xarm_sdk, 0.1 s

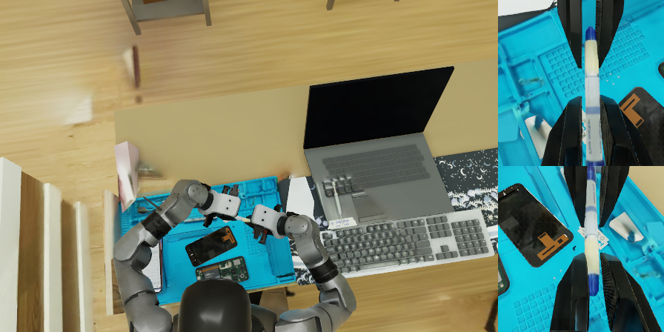R 262 -51 66, 24 77 -59, 95 -30 -1, 10. L 274 -14 73, -21 -61 -77, -95 31 1, 11. Camera 75 -48 1107, 31 -1 -95, -2 -100 0
right.set_servo_cartesian([262.2, -50.9, 66.2, -179.4, -54.1, 71.8])
right.set_gripper_position(99)
left.set_servo_cartesian([273.8, -14.2, 72.7, 178.9, -39.9, -107.1])
left.set_gripper_position(109)

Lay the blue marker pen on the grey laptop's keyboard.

right.set_servo_cartesian([260.6, -50.2, 66.3, -179.2, -54.3, 71.9])
right.set_gripper_position(0)
left.set_gripper_position(350)
